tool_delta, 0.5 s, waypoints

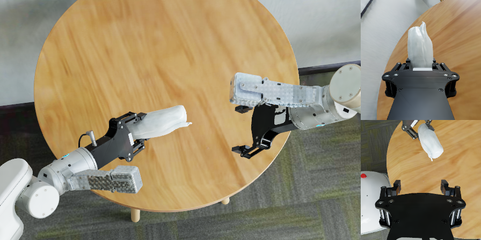R 111 873 301, -58 81 8, 11 -1 99, 69. L -78 971 336, 67 41 61, 19 71 -68, 38. Camera 1056, 0 94 34, 100 0 0

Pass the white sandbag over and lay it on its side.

R498500501500500501499 L467494507488487462481
